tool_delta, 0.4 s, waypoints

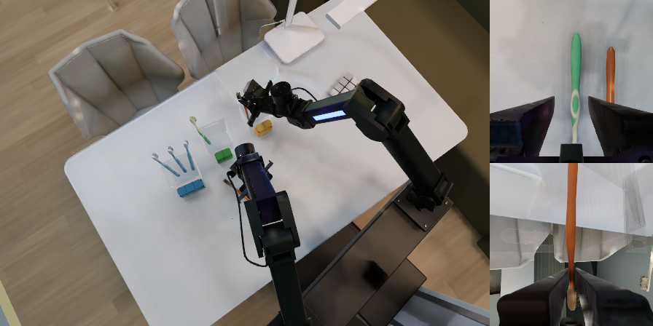R -9 891 415, -81 45 37, -44 -4 -90, 7. L 49 975 120, 17 98 -12, -67 3 -75, 35. Camera 1032, 0 98 21, 100 0 0

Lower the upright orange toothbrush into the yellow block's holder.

R499499501501499499493 L503504501497501499501
